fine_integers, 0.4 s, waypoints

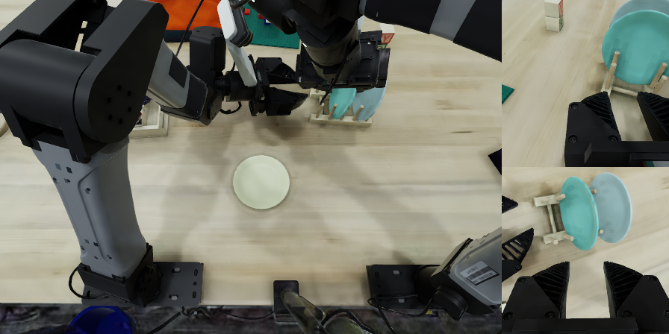R 317 -93 156, 32 -39 -86, -23 -92 33, 40. L 383 -35 64, 20 -95 -24, -97 -22 6, 37. Camera 22 57 530, 36 1 -93, 1 -100 -1
31673,-9333,15582,27036,-2324,5178,3968,38306,-3550,6368,15867,-12027,11811,3654

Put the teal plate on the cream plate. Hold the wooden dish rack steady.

31756,-9400,15627,26979,-2317,5232,3841,38446,-4214,7032,15332,-12383,11993,3550
